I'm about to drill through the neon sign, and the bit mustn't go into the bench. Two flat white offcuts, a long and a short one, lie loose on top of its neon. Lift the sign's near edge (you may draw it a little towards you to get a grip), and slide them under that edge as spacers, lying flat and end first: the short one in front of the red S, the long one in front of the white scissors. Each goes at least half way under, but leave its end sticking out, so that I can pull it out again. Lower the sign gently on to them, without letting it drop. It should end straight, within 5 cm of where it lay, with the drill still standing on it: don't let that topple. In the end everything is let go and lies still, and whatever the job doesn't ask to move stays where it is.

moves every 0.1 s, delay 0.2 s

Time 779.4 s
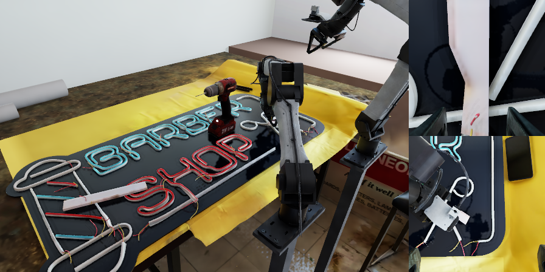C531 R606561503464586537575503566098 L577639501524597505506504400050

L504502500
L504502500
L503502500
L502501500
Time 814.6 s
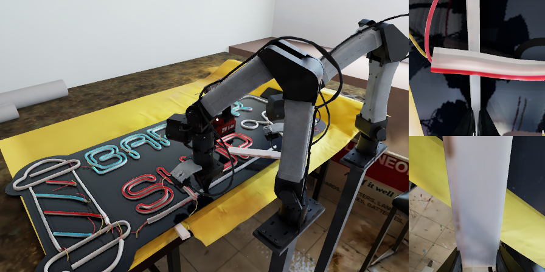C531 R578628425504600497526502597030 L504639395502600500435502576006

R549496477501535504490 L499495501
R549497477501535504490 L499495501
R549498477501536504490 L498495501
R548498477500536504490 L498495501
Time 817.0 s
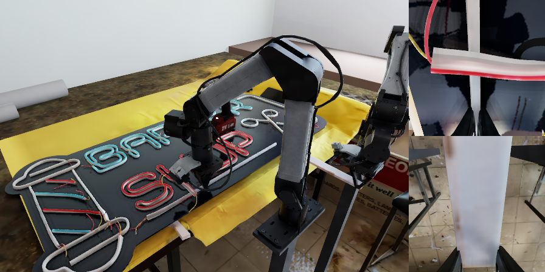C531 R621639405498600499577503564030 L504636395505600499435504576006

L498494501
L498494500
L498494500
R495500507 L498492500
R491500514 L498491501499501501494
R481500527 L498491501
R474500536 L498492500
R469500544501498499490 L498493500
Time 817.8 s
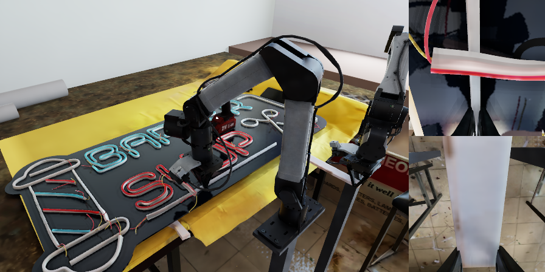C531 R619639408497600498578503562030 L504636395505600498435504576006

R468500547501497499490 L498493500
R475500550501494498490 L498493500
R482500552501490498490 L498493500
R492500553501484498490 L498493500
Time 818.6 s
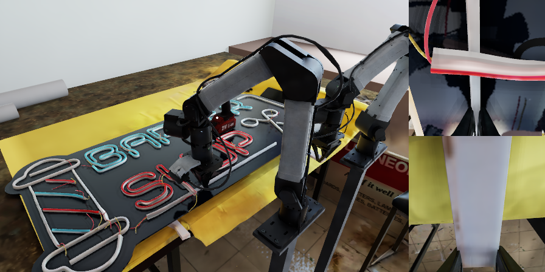C531 R604639441497600499582503557030 L504636395505600498435504576006

R499500541500487501490 L498493500
R497501528500491500490 L498493500
R493501520499496500490 L498493500
R490500511499496502490 L498493500
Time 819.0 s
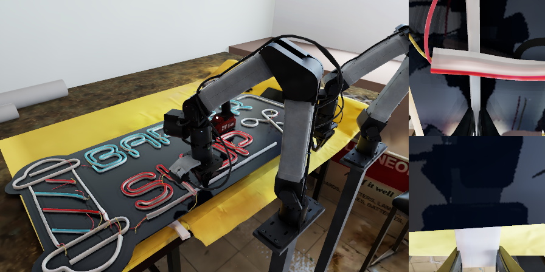C531 R606639456499600499579502562030 L504636395505600498435505576006

R489499506499497503490 L498493500
R491498502499497503490 L498493500
R491498501499498502490 L498493500
R491498501 L498493500
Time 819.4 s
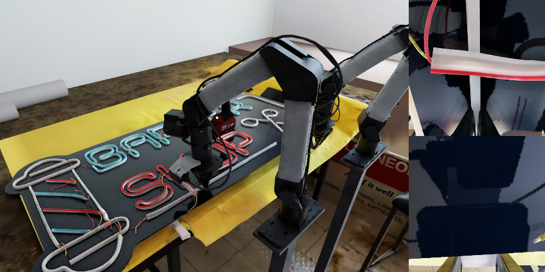C531 R606640460500600499577501563030 L504636395505600498435505576006

R491498501 L498493500
R492498501 L498493500
R493499500 L498493500
R496499499 L498493500
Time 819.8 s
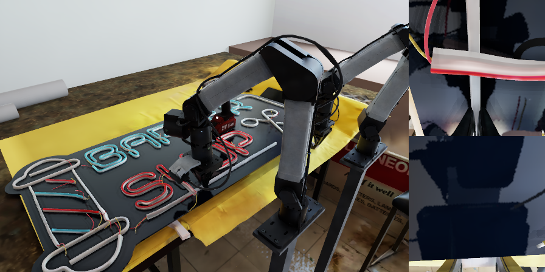C531 R605640460500600499577501564030 L504636395505600498435505576006

R498500499 L498493500
L498493500
L498493500
L498493500
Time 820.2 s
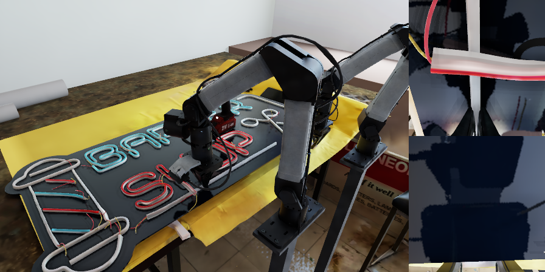C531 R604640460498600499576502565030 L504636395505600498435505576006

L498493500
R500500500500500500524 L498493500
R500500500500500500524 L498493500
R500500500500500500521 L498493500
L498493500
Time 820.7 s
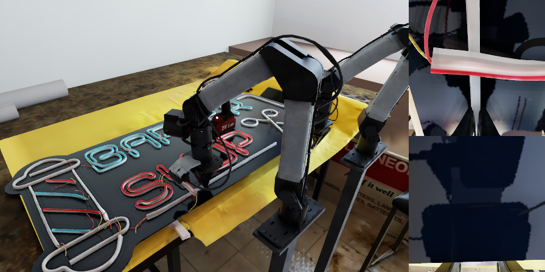C531 R604639460498600498576503564042 L504636395505600498435505576006

L498493500
L498493500
R505494498500501499500 L498495500
R509487496499501497500 L498497500
R517472491498501495500 L498499500
R523460488497502492500 L498501500500500502494
R523448487498501493500 L498503500
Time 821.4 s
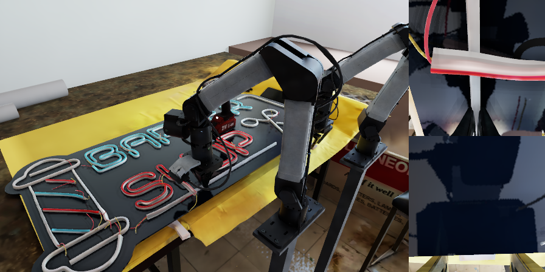C531 R604638460499600498576502564052 L504636395505600498435505576006

R523442487498501493500 L498504500501500503494
R517445489498500495500 L498506500502500503494
R513452492499500496500 L499508499502500504494
R509466494499500497500 L499508500502500504494
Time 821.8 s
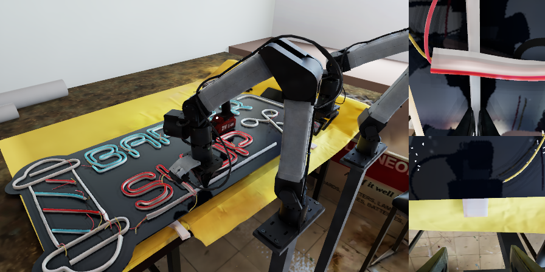C531 R605621459497600499577503564052 L504636395505600498435505576006

R505476496500500499500 L499508500501501503494
R505487496 L500507499
R505494496 L500507499
R506497496 L500509499
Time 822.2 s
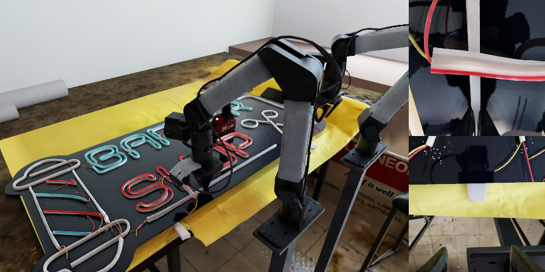C531 R605609459496600499576504564052 L504638395504600499435503576006

R505498497 L500509499
R504498497 L500510499
R504498497 L500510499
R503498498 L500509499
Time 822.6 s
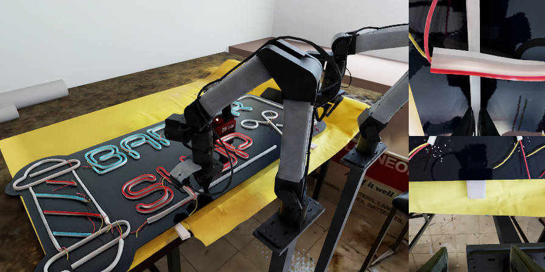C531 R605609458497600499576503564052 L504639395504600500435503576006

R502499499 L500509499
L500509499
L500509499
L500509499
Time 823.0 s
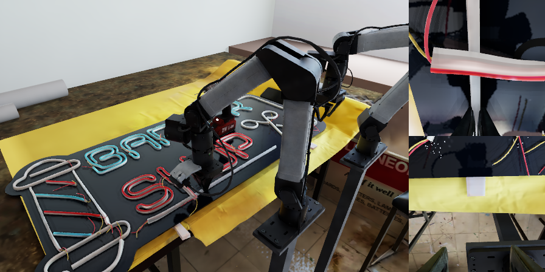C531 R606608458497600499577503564052 L504639395504600500435503576006

L500509499
L500509499
L500508499
L500508499
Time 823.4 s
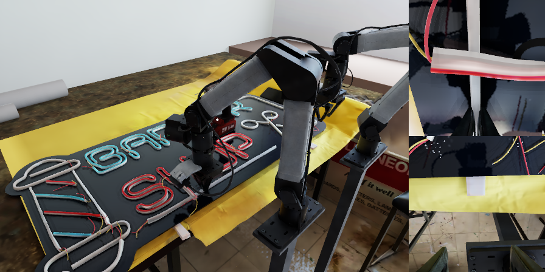C531 R606608458497600498577503564052 L504639395503600500435502576006

L500508499
L501508499
L501508498
L501508499
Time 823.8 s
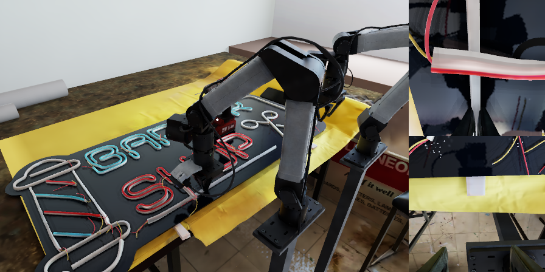C531 R606608458497600499577503564052 L504639395502600501435501576006

L501507499
L501507499
L501507498
L501507498
L501508499499500499524
L501508499499500499524
L502506499499500499518
L505505496498499497500
L505505496498498497500
L506505496498498497500
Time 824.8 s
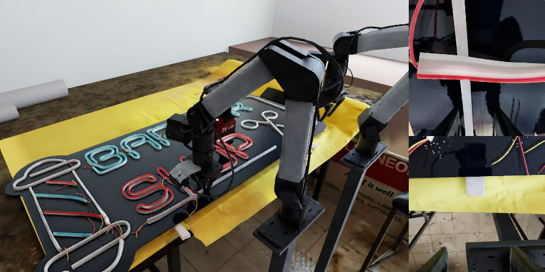C531 R606608458497600499577503564052 L502640396499600502437498577028

L509497494497498495500
L512488492497498494500
L517469489496499492500
L523451486495499490500
L520438485497498494500
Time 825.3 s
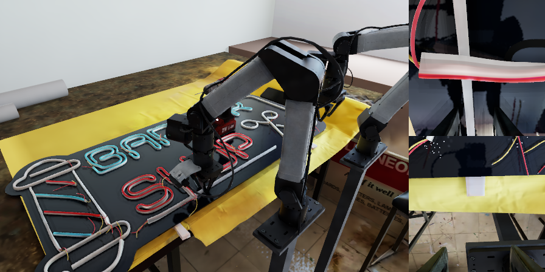C531 R606608458497600499577503564052 L503640395501600501437500578029

L521437482498498496500
L519452483499497496500
L513464486500495497500
L510479490499495497500
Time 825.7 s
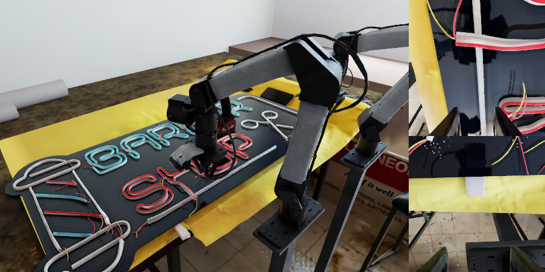C531 R606608458497600499577503564052 L505624394499600501439499579029

L509486493499496497500
L508489494500496497500
L507490495500496497500
L506490496500496498500
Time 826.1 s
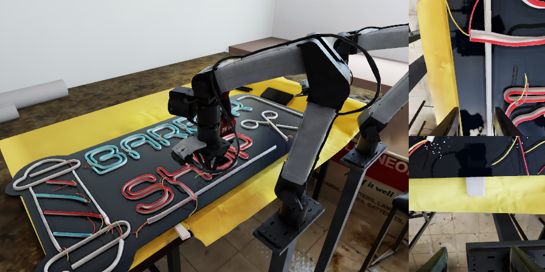C531 R606608458497600499577503564052 L506619392500600500438500579029

L505490496500496498500
L504491497500497498500
L504494498500497498500
L504498499
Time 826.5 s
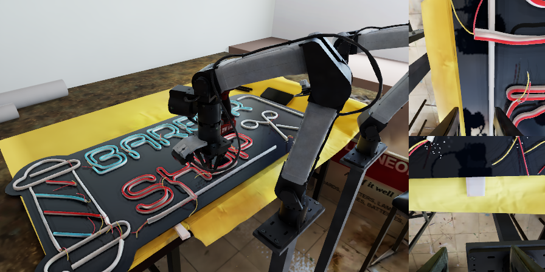C531 R606608458497600499577503564052 L507617391500600500438500578029

L503500500
hold
hold
L499501502
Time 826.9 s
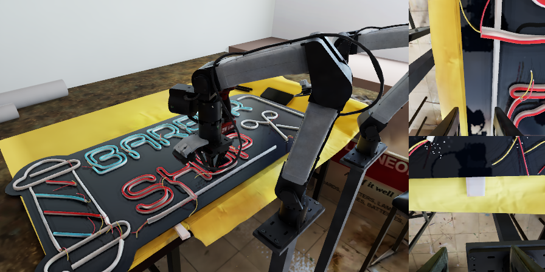C531 R606608458497600499577503564052 L508616390502600499436502577029

hold
hold
hold
hold
hold
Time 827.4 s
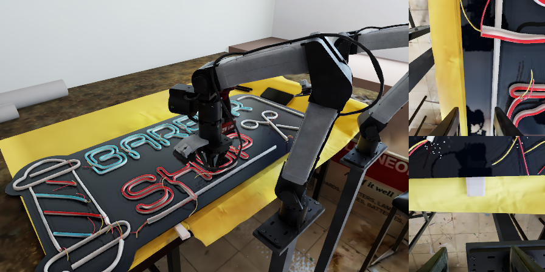C531 R606608458497600499577503564052 L508616390502600499436502577029

hold
hold
hold
hold
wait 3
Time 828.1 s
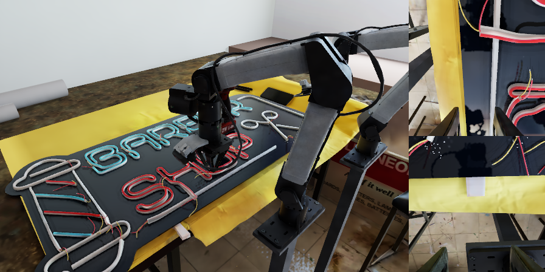C531 R606608458497600499577503564052 L508616391502600500436501577029

hold
hold
